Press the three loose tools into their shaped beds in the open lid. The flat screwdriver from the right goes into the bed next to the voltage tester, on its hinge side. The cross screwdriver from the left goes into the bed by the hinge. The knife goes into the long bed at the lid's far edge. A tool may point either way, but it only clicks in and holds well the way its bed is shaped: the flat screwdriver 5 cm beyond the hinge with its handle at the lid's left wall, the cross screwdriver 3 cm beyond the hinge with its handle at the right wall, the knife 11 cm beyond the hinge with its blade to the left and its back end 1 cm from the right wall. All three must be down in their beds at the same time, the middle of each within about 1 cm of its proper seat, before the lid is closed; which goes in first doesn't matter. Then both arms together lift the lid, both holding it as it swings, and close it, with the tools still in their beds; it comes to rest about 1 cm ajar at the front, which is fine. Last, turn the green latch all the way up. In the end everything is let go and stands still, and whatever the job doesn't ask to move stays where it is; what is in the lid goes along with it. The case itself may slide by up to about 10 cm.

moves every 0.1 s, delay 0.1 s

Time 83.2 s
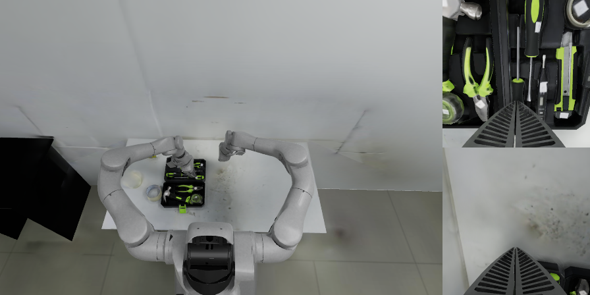C555 R499810446479595524501525403000e576707373 L463824426524597499500501600000e403689371

L500500500500500500500
hold
L500500500
hold
L500493500
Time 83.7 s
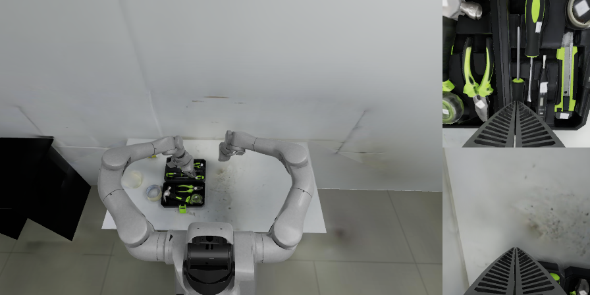C555 R499810446479595524501525403000e576707373 L463825426524597499500501600000e404687371

L500486500
L500489500
L500495500
hold
hold
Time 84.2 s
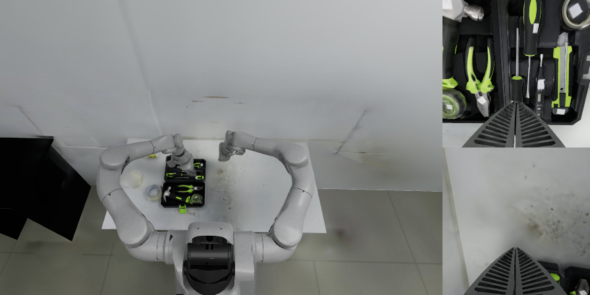C555 R499810446479595524501525403000e575707373 L463821426524597499500501600000e403685370

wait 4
R493503500 L487488504502500500500
R486505500 L475475508503500500500
R479510499 L452479519507500501500
R475514498 L435489527510500501500
R475519497 L427496527511499501500
R477522497 L426497528511499501500
